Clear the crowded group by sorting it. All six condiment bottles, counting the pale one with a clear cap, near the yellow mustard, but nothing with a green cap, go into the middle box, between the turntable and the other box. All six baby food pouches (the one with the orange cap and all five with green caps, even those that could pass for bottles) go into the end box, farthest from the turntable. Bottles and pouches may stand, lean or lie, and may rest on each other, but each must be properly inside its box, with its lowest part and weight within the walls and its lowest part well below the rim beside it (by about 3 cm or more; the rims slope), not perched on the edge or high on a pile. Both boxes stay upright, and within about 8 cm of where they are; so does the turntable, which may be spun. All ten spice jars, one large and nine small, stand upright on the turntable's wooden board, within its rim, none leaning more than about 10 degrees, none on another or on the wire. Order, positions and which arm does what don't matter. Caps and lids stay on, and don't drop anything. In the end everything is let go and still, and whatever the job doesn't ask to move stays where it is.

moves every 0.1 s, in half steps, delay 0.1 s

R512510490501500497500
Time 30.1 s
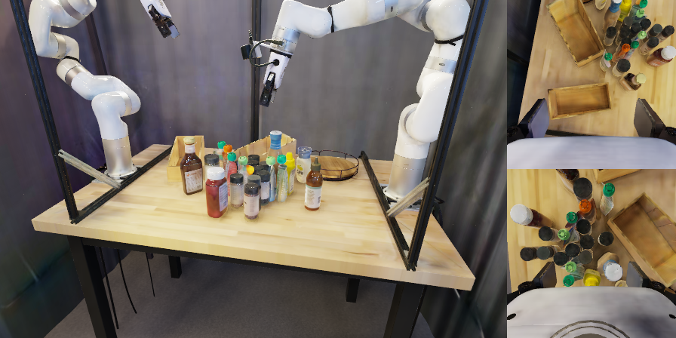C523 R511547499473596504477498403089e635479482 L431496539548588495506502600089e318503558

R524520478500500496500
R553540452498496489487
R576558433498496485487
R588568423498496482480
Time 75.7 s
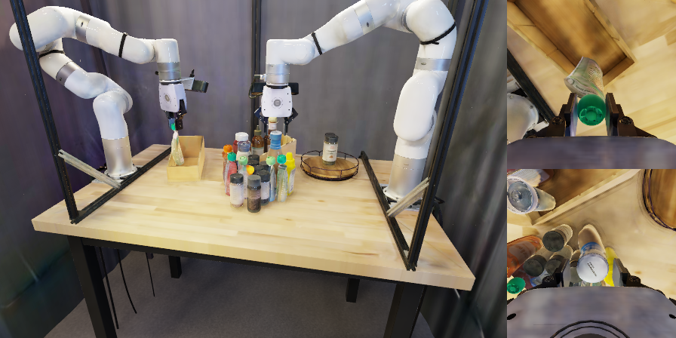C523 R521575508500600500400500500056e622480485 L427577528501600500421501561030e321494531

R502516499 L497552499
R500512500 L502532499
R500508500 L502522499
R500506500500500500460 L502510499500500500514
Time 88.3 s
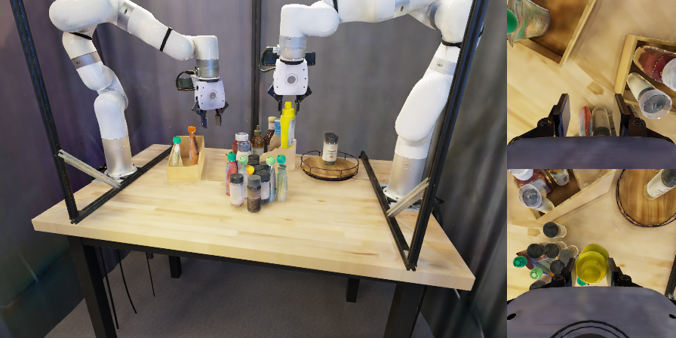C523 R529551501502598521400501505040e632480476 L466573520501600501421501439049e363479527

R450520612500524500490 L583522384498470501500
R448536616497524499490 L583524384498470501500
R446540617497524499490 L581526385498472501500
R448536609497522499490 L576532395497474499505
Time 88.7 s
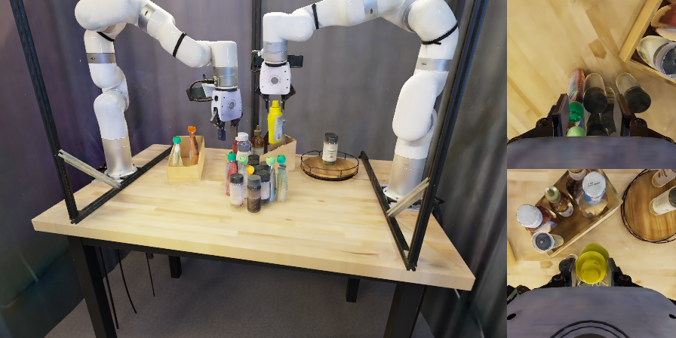C523 R518557525506598521403501523040e619481487 L483577497500600501439501421049e384481528

R452534599498520501490 L568536405497476499505
R466522569498514501490 L542534440498484501500
R480514543498508501490 L525530468498492501500
R488504519 L511516491
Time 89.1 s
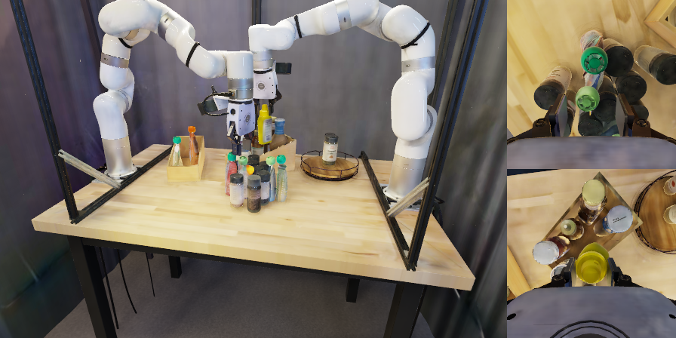C523 R512562539508598519405501533040e609484497 L492583484501600500449500414054e399485528

R496500505 L502506496
hold
R498496501
R498496501
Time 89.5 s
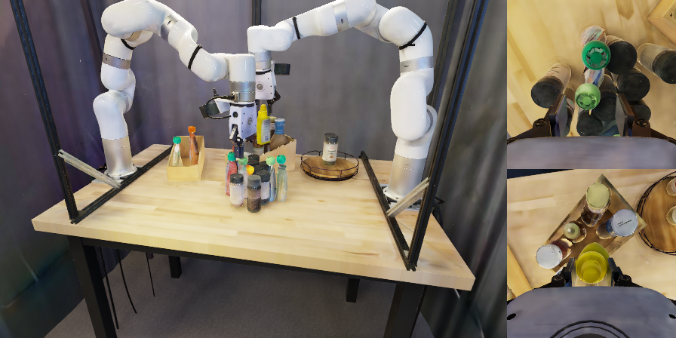C523 R511562540507598519406501533040e608485499 L493584483500600500450500413054e401487527

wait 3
R503516501500502500490 L498506501
R504534502 L497510502
R507568500 L497518502
R507592500 L497522502
R510604496 L497522502
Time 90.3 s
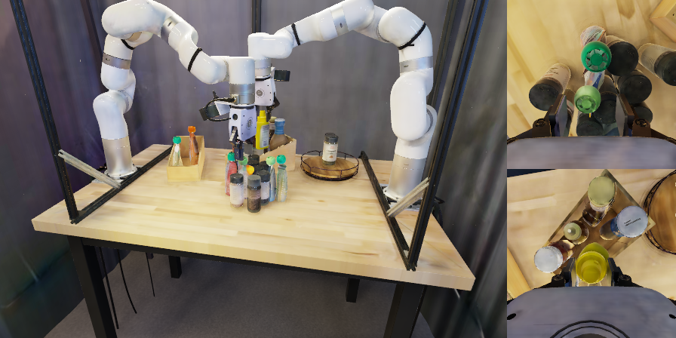C523 R511574541506598520406499534040e607486500 L493587483501600500450500413054e401487527

R506602498 L498518501
R503580498 L500514500
R503560498 L498512501
R497536499 L498510501
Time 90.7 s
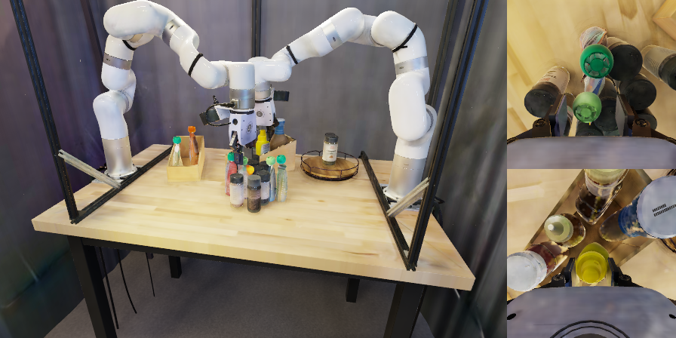C523 R511589541507598519406500534040e603488502 L493590483501600500450500413054e402487527

R497526499 L500508500
R500514500500502500514 L500504500501500502460
R502506499500502500514 L500502500501500502460
R500502500500500500512 L502500499500500500460
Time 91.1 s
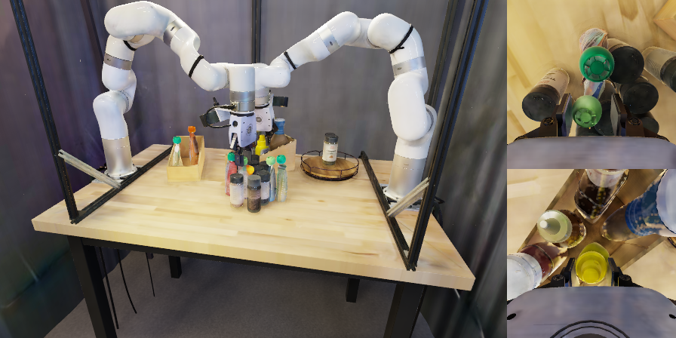C523 R510593541507598519406500535045e601489504 L493591483500600500450500413037e403488527

L500500500500500500471
L500500500500500500471
L500500500500500500471
hold
L503482498
L507464496
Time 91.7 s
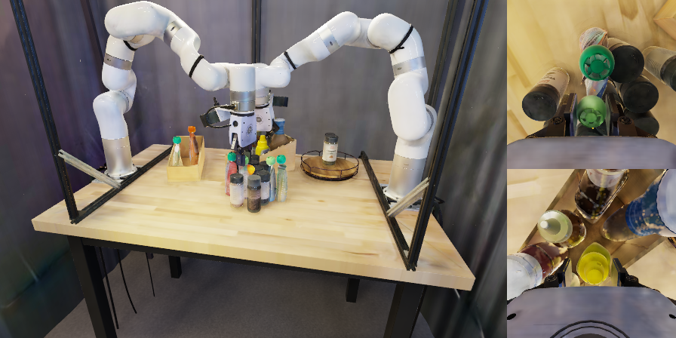C523 R510593541507598519406500535052e601489504 L493591483499600501450500413031e403488527

L511432495
L508410497
L510400496
L508402497
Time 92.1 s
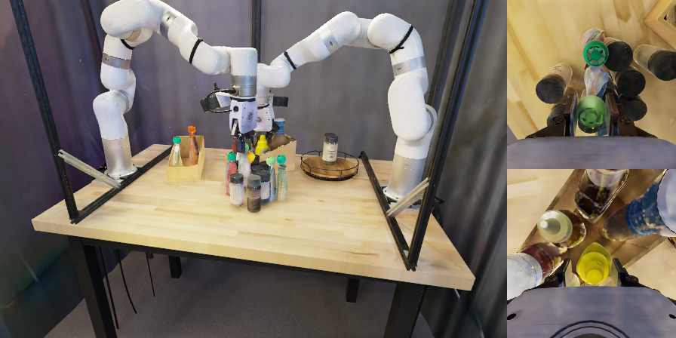C523 R510593541507598519406500535052e601489504 L493575483499600501450500413031e400486527

L506404498
L508402497
L506402498
L506404498
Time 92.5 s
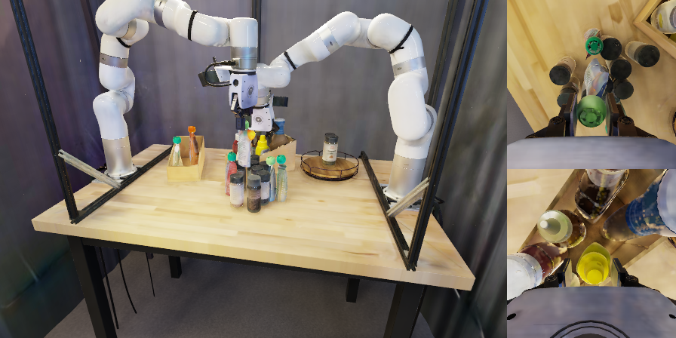C523 R510593541507598519406500535052e601489504 L493559483498600501450500413031e397485526

L493418507498502497490
L480430517498506497490
L448458549499512498490
L425480572500516500490
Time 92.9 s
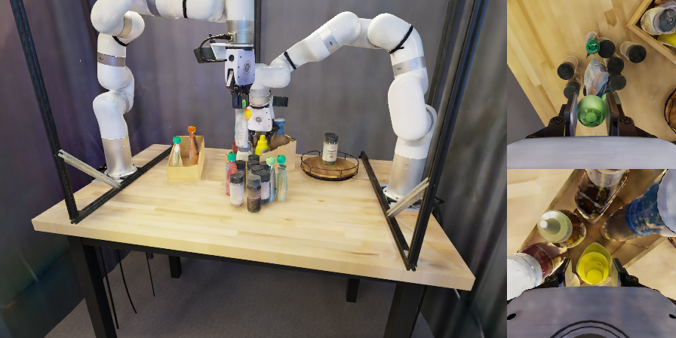C523 R510593541507598519406500535052e601489504 L490544486499600500446499416031e391483527

L408504589503518501490
R500498500 L405516589502520499490
R497482499 L401524594503520501490
R497466499 L402526593500520500490
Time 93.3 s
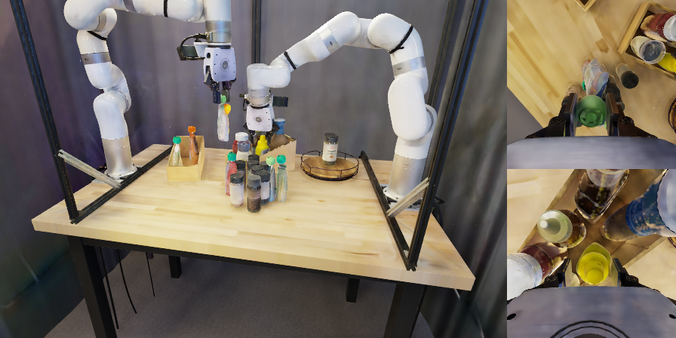C523 R511593541508598519406501535052e602488503 L469545505500600500431500428031e366479528

R491444489499494503500 L405528593500520500490
R489436476499486503500 L405528593500518500490
R478448438498466504500 L406528590500518500490
R471466405492450503500 L406526590500520500490
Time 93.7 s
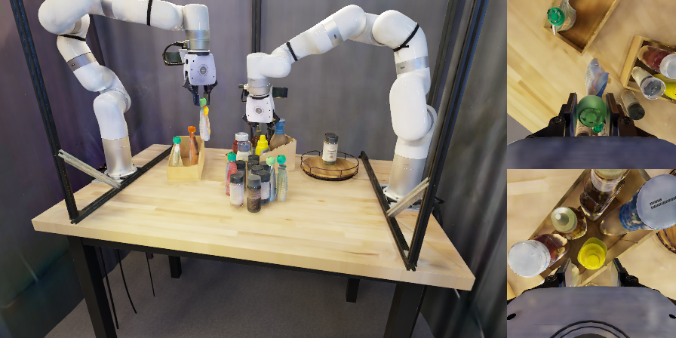C523 R509583537505598519403500526052e604487501 L453550522500600500420500439031e346481528

R466486379491440501500 L405526589500520500490
R463496379491438501500 L408526589499518498490
R463504374490438499505 L414526581497516499490
R461506378492438498505 L421524569497516499490
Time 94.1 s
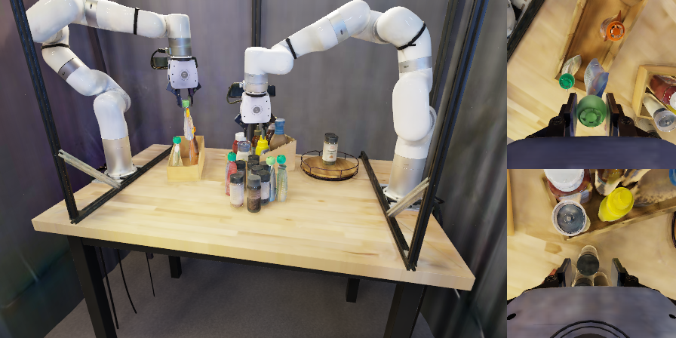C523 R502580513498599513402500481053e605485496 L433556540499600501411500454031e328489528

R461508378491438496505 L446516546499510498490
R458508375491438496500 L468508528499504498490
R461514378492438495500 L484504512
R462520377491438494500 L495502503
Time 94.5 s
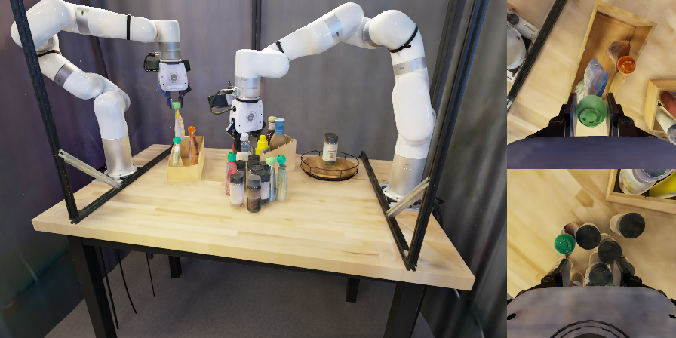C523 R493582484497600505426501433058e597489496 L423559549500600500408500460031e319495528

R469536399493450493500
R475550419494460494500
R487546454495478496500
R494536480499492498500
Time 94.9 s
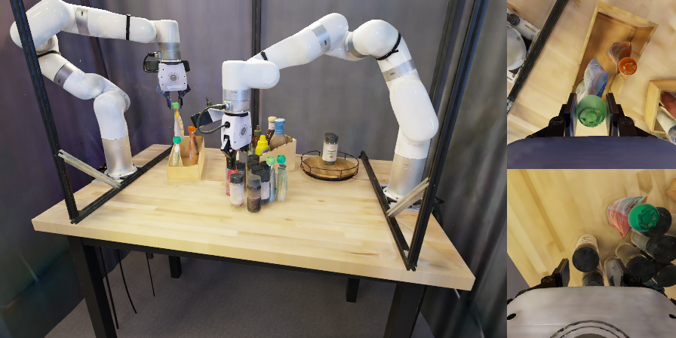C523 R488590468500600500448500415058e588495496 L423559549500600500408500460031e319495528

R496516498
R499506498
hold
hold
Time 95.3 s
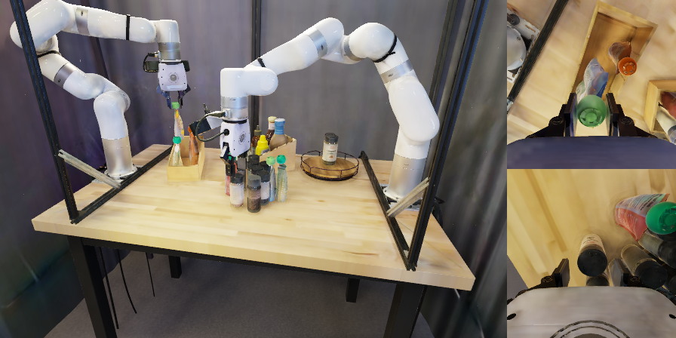C523 R488593467500600500450501413058e586497496 L423559549500600500408500460031e319495527

hold
R500500500498496501500 L500504500500492500490
R500502500498492501500 L498510501500484500490
R501504502500492500500 L496526500499482503490
R500506500500490500500 L496540498499482503490
R502510499500490500500 L496554498501490502490
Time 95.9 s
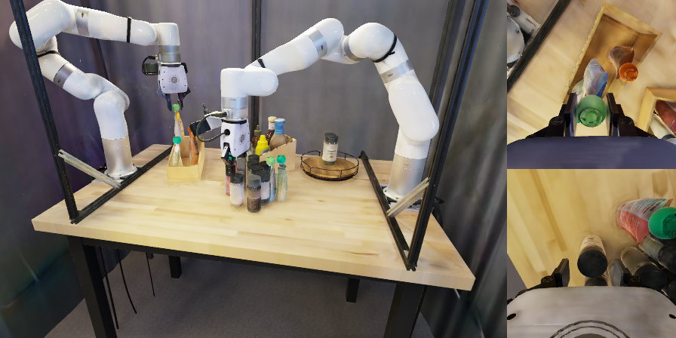C523 R487594467500600500456500410058e585497496 L423563550500600500414500448031e319495526

R503512501500492500500 L494562499501496502490
R503516501499490498500 L492568498
R501518502499490498500 L493568497
R500516500500492500500 L494566499
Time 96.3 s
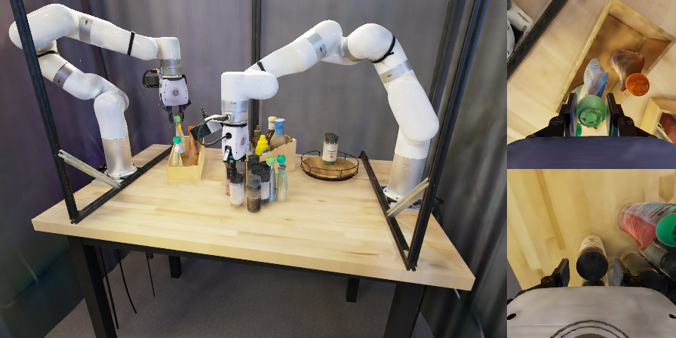C523 R488596467500600500462500407058e585498497 L423574549500600501415500447031e320495525

R500512500500494500500 L496566500
R500510500 L497556499
R500510500 L496544498
R500508500 L500528500
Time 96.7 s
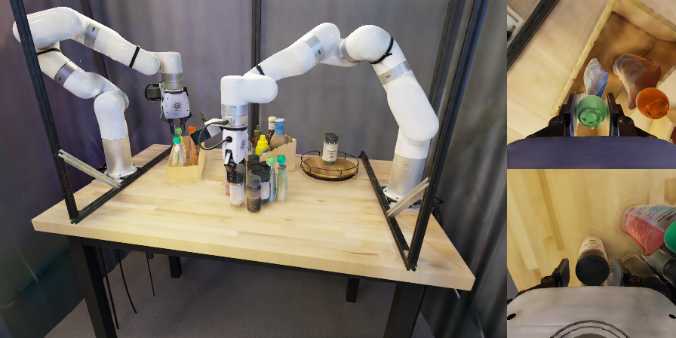C523 R488599467500600500466500406058e584498497 L423586550500600501415500447031e323493525

R500506500 L501520502
R500504500500500500460 L501510502500500500514
R500502500500500500460 L497504499500500500514
R502500499500500500460 L500502500500500500512
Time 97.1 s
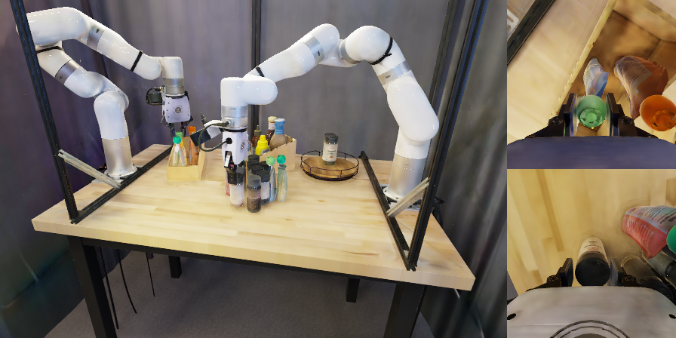C523 R487600467500600500466500406042e583499497 L424589550500600501415500447040e325491526

R502500499500500500460
R502500499500500500460
R502502499500500500460
hold
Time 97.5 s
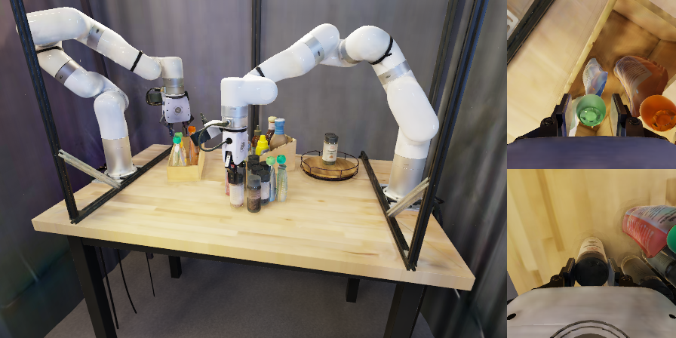C523 R487600467500600500466500406042e584499497 L424590550499600501415500447043e325491526

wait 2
R497482499
R494462499
R488428496 L500498500
R488406496 L503498501
R487392499 L506480501
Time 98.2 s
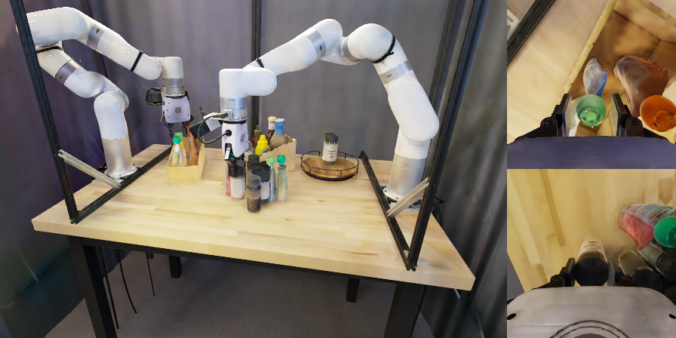C523 R488591467502600500466500406042e585497496 L424590550499600501415500447043e325491526

R490390499 L506464501
R506384510 L507436500
R523380521 L504416500
R552400548500498504490 L516418492500508496500
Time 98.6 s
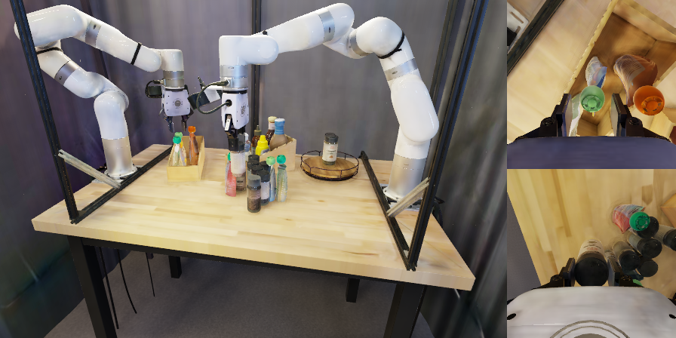C523 R489570468502600499466500406042e592492494 L423581550498600500416498446043e324492526

R577424565 L524432482501516497500
R600458579503498501490 L551458461504538500500
R604478581503496501490 L580476442504558500500
R607492586504496500490 L591496431505566504500
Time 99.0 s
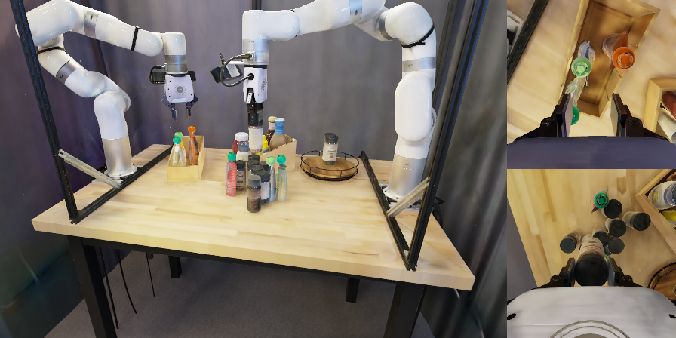C523 R508556483500600497470498405042e614482487 L434568542500600502404500472043e329489530

R604496590 L599508428507568503500
R605498587503500501490 L602516426507570503500
R604498590503498501490 L603518427506570501500
R606498592 L605518426506570498500
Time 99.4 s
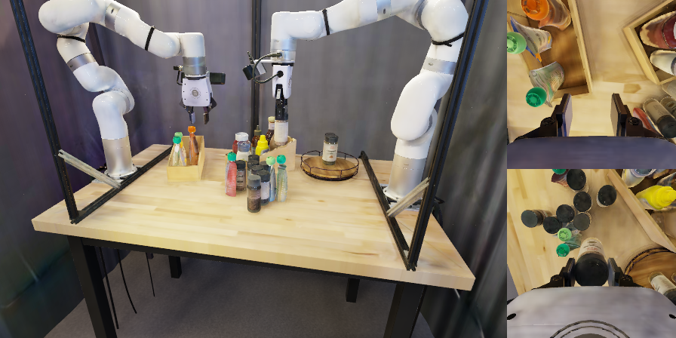C523 R530556501500600499475499403042e632480475 L455570527502600507403500525043e350481534

R606498589501500502490 L605518426506570498500
R605498587 L602518426504568500500
R605498587501500502490 L604518425503568498500
R607498586 L606518424505570497500
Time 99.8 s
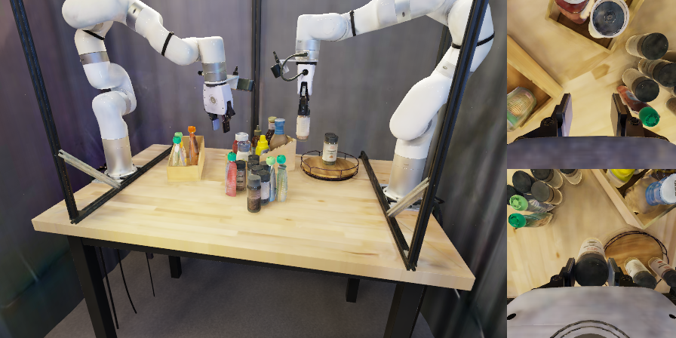C523 R551557519500600500478500403042e643482466 L477573512508599508430500572043e372479531

R607498586500500500490 L607518425504568495500
R606498585 L607518423501568494500
R604498581501500502490 L606516424501568494500
R604500581501498502490 L606516421501568494500
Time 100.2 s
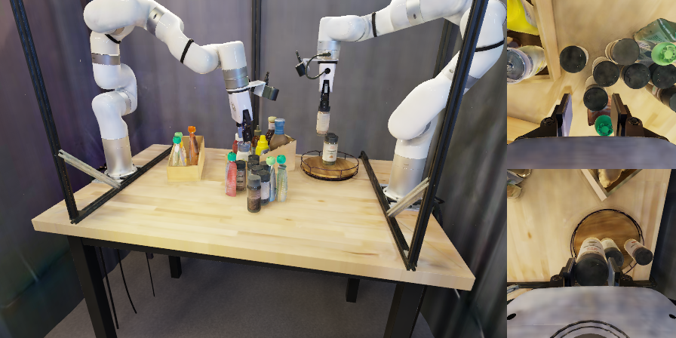C523 R571557534501600500480500402042e648484462 L497576498515599505471500596043e389482526

R604504581498500501490 L606516421500568496500
R595510575498500501490 L599516428498562494500
R585516567 L588514437498554494500
R554522544 L558510454498536497500
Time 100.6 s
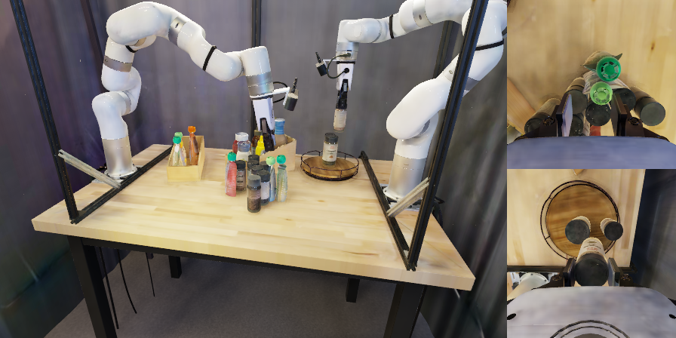C523 R591558551501600500483500401042e650485462 L517579483519598497521499598043e407491521

R526522526498502501490 L536506470497520499500
R509514511 L518502487498510501500
R504504502 L506500494
hold
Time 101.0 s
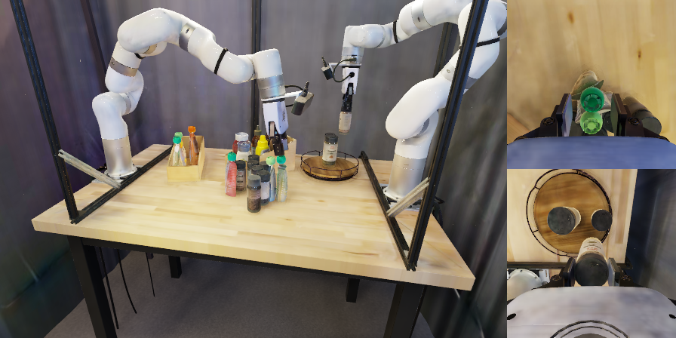C523 R597562555500600499482499402042e649484463 L524580478519598493534500594043e414496520

hold
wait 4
R502514499 L500504500
R502532496 L498508501
R505554492 L498516501
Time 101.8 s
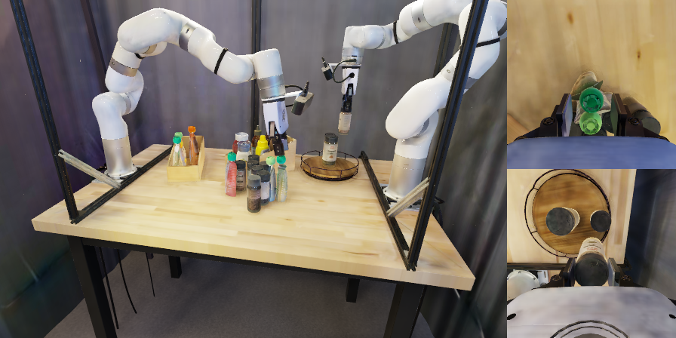C523 R597564556500600500482500402042e649484463 L524581478519598493534500594043e414496520

R504566495 L500520500501500497500
R505572492 L500522500
R505572492 L496522500
R504572495 L498516501
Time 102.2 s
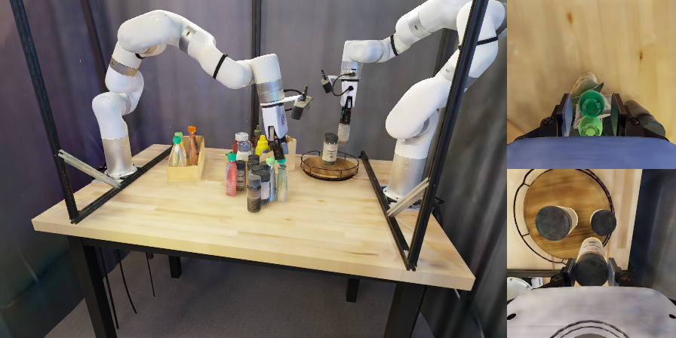C523 R597576555500600501482501402042e648483465 L524584478520598493534500594043e414496520

R502572496 L500514500
R501560494 L500512500
R501550494 L500510500
R498534501 L500508500
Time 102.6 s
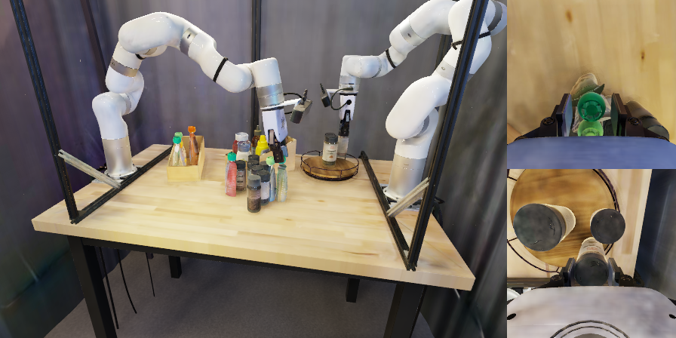C523 R597588556500600500482500402042e645482469 L524586478520598493534500594043e415497519

R500524500500498500490 L500508500
R500510500500498500514 L500506500500500500460
R501506497499500498514 L500504500500500500460
R498502501500500500512 L500502500500500500470
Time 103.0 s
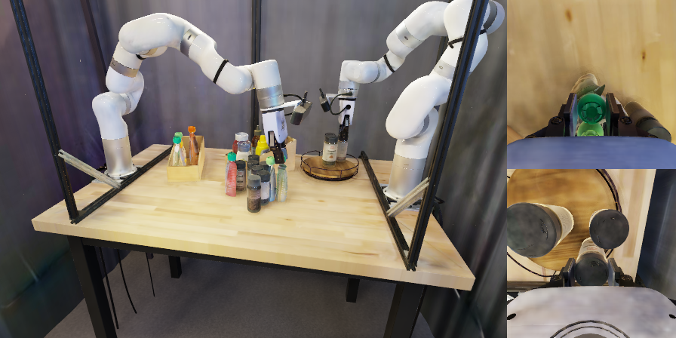C523 R597592556500600500482500402051e644481472 L524587478520598493534500594030e415497519

L500502500501500502471
L500502500501500502471
L500502500500500500471
hold
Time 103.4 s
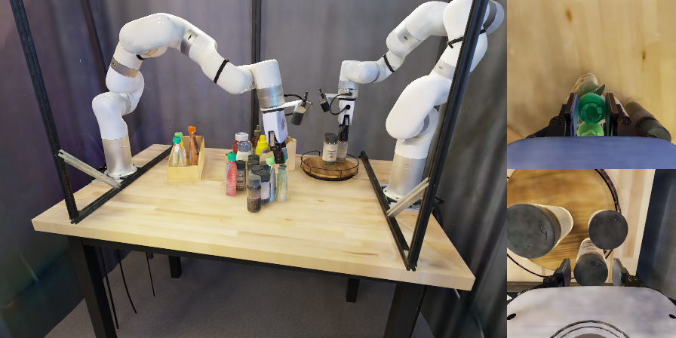C523 R597592556500600501483501402054e643481472 L524587478520598493534500594030e415497519

hold
hold
hold
L503480498
L505460497
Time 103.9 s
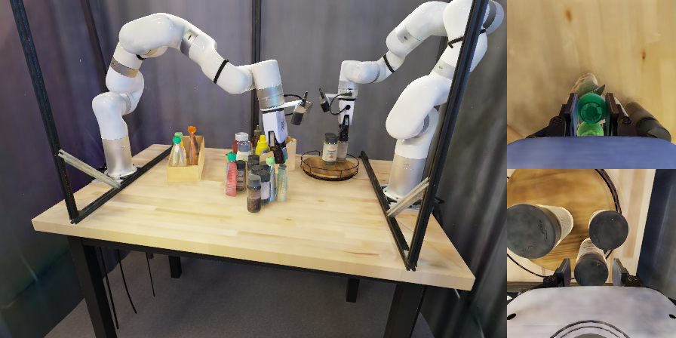C523 R597592556500600500483500402054e643481472 L524587478519598493534500594030e415497519

L511428495
R498500501 L511406495
R498480504 L511394495
R496460505 L508396495
